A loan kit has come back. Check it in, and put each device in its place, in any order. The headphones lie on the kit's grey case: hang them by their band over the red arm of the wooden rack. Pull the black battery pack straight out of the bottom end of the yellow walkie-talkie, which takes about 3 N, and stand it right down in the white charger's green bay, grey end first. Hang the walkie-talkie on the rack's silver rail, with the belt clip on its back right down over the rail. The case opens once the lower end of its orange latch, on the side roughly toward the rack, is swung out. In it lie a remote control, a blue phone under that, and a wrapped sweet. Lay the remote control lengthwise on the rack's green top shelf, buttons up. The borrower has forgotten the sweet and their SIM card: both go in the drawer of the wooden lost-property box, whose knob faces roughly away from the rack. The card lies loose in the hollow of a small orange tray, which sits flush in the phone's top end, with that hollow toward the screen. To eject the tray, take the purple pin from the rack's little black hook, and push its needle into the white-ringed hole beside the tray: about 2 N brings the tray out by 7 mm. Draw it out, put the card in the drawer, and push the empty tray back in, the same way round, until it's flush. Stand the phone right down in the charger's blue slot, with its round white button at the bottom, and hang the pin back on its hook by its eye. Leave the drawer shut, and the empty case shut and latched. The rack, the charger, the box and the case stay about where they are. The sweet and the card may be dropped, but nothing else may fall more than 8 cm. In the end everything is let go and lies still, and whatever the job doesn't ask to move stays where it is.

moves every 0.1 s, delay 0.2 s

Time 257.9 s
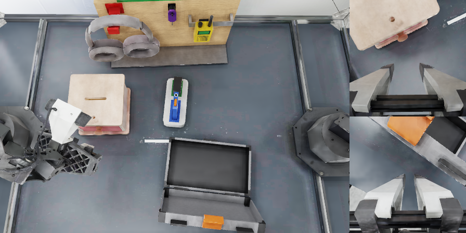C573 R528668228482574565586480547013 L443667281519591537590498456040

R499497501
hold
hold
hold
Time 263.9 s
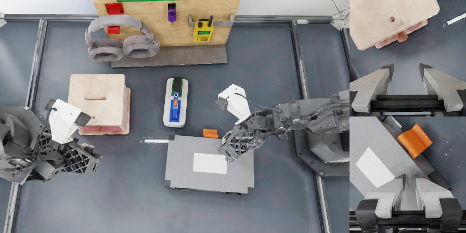C573 R535682288467594490567531567012 L443667281519591537590498456040

R489497531487497503500
R488498537485498503500
R486507527488499503500
R483515514491499503500
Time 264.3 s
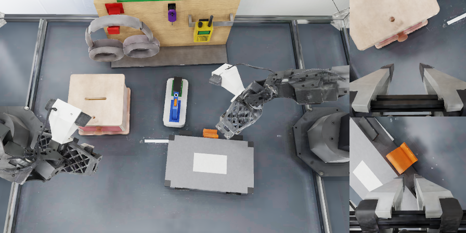C573 R533682299468592476565540565012 L443667281519591537590498456040

R486510504495499502500
R487510500
R487510498
R487511496
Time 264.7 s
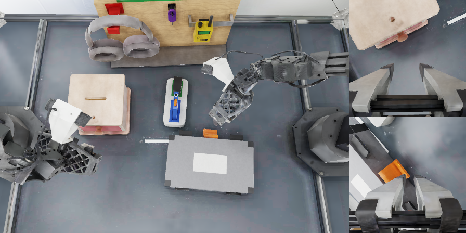C573 R530688302468589469564545562012 L443667281519591537590498456040

R489505496
R492503494
R493502494
R494501495
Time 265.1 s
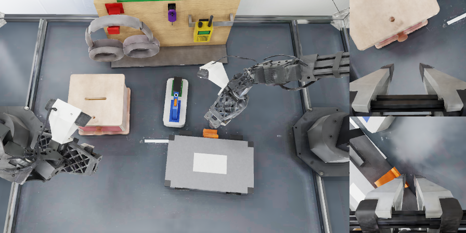C573 R528692301468589469565545561012 L443667281519591537590498456040

R496502493
R497503492
R498502492
R498502492
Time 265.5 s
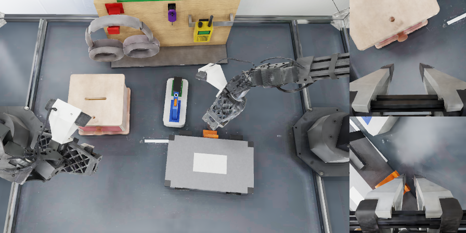C573 R527694300467589470565545561012 L443667281519591537590498456040

R498502491
R498501492
R499499494
R499498495
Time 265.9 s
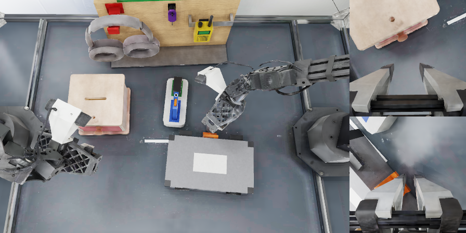C573 R526695299466589470565545561012 L443667281519591537590498456040

R499498495
R499498495
R499498495
R500498495
R500498495
R499498497
R499498498
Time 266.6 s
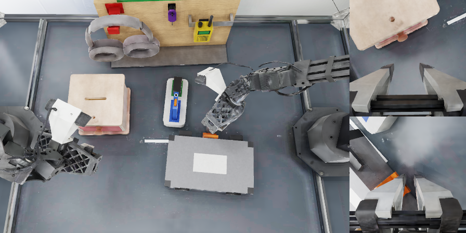C573 R526696298466589470565545561012 L443667281519591537590498456040

R500498499
hold
hold
hold
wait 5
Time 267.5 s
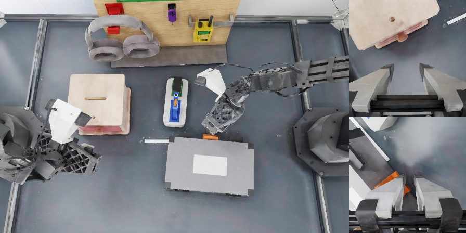C573 R526695298466589469564546562012 L443667281519591537590498456040

R506483507
R513467512
R514463515500501500512
R512468517501502500512
R508474515501502500520
R504476514501503501515
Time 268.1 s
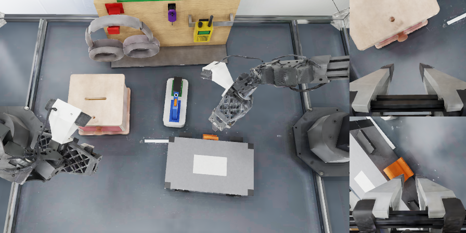C573 R532683299468589467562546564026 L443667281519591537590498456040

R502478514501503501521
R501478514501503500515
R500485513501503500508
R498492511501503501500
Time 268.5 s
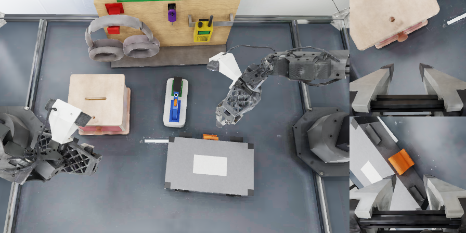C573 R533676300468589468562546564049 L443667281519591537590498456040

R497497510501503501500
R496498510500503501500
R497499509500504500500
R497498509500503500500
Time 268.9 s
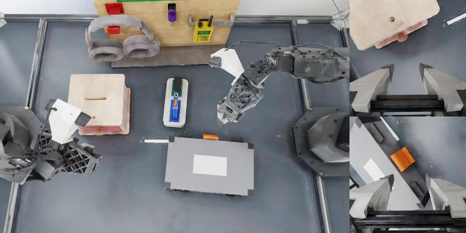C573 R534675301468589468562546564050 L443667281519591537590498456040

R497499507
R498500505
R500502502
R500502500
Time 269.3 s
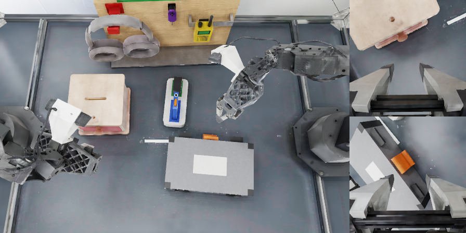C573 R533674303466589469563546563050 L443667281519591537590498456040

hold
hold
hold
hold
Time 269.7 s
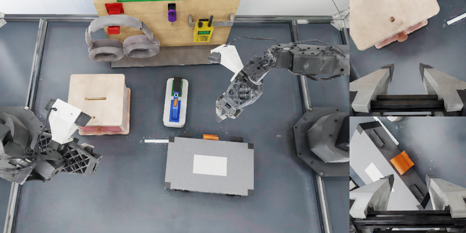C573 R533674303467589469563546562050 L443667281519591537590498456040

hold
hold
hold
hold
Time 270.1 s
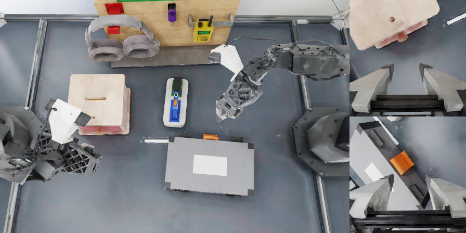C573 R533674303467589469563546562050 L443667281519591537590498456040

hold
hold
hold
hold
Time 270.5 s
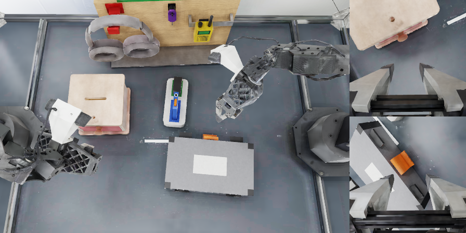C573 R533674303467589469563546562050 L443667281519591537590498456040

hold
hold
hold
hold
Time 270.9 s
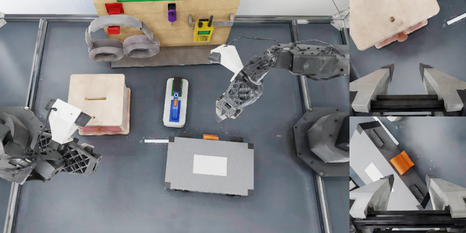C573 R533674303467589469563546562050 L443667281519591537590498456040

done
